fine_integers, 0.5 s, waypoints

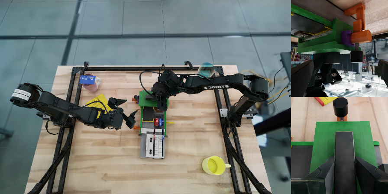R 114 -27 115, 3 71 -71, 100 -5 -1, 24. L 57 92 128, 60 -65 -47, 72 69 -2, 80. Camera -262 10 937, 42 0 -91, 0 -100 -1
11384,-2671,11475,-18150,-17146,-7432,2374,5662,9209,12777,8145,19423,-5187,7992

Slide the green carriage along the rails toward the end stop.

12276,-2773,11385,-18119,-17213,-7438,2334,5665,9227,12747,8156,19426,-5171,8099
